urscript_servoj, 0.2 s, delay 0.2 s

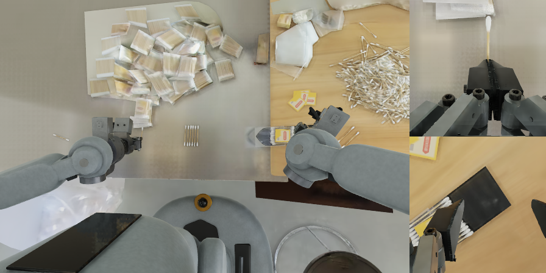R joints -133 -18 55 124 136 18 51, 342 -375 74, 34 -22 -91, -56 -83 -1, 61. L joints 32 -37 43 -123 -104 19 -73, 339 169 26, 36 0 -93, 0 -100 0, 4. Camera 156 -196 850, 22 17 -96, 4 -99 -17
servoj([-2.3141, -0.3151, 0.9549, 2.1677, 2.3687, 0.3194, 0.8936]) # right
rq_move(97) # right
servoj([0.5656, -0.6451, 0.7429, -2.1427, -1.8200, 0.3309, -1.2721]) # left
rq_move(245) # left

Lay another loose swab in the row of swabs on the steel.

servoj([-2.2652, -0.2111, 0.9299, 2.1057, 2.3702, 0.2939, 0.9023]) # right
rq_move(95) # right
servoj([0.5631, -0.8106, 0.7763, -2.0799, -1.7954, 0.3007, -1.3706]) # left
rq_move(251) # left
